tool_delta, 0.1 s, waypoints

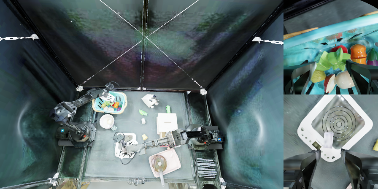R -80 1106 97, -11 99 13, 75 0 66, 37. L -267 1149 496, 5 99 14, 93 0 -37, 58. Camera 1220, 2 90 44, 100 -2 0

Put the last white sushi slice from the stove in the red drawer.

R506495554500500502501 L500500500500500499501
